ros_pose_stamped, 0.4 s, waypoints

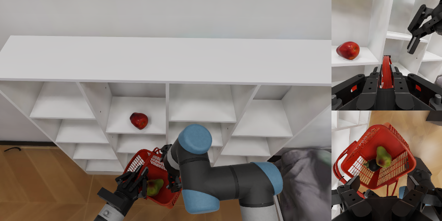R 370 -2 231, -1 25 -97, -96 -27 -6, 85. L 384 85 202, 87 -48 -12, -45 -87 20, 14. Camera 155 -7 971, 54 1 -84, 2 -100 0
right_pose: {position: {x: 0.3700, y: -0.0017, z: 0.2312}, orientation: {x: -0.793, y: 0.595, z: 0.082, w: 0.097}}
right_gripper: {position: 0.0848}
left_pose: {position: {x: 0.3845, y: 0.0854, z: 0.2025}, orientation: {x: 0.741, y: -0.112, z: 0.621, w: 0.229}}
left_gripper: {position: 0.0143}

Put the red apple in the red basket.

right_pose: {position: {x: 0.4334, y: 0.0283, z: 0.2353}, orientation: {x: -0.911, y: 0.399, z: 0.014, w: 0.105}}
right_gripper: {position: 0.0850}
left_pose: {position: {x: 0.3845, y: 0.0854, z: 0.2024}, orientation: {x: 0.741, y: -0.111, z: 0.621, w: 0.228}}
left_gripper: {position: 0.0000}
